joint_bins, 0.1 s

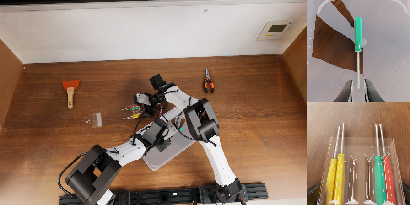R joints 27 146 111 -37 -48 -66, 418 103 15, -16 75 -64, 98 19 -2, 75. L joints -44 94 42 0 8 13, 258 -30 44, 31 -51 -80, -85 -53 0, 13. Camera -1 55 940, 45 -3 -89, -5 -100 1

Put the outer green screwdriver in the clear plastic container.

128 128 128 128 128 128 164 129 112 135 104 128 129 37
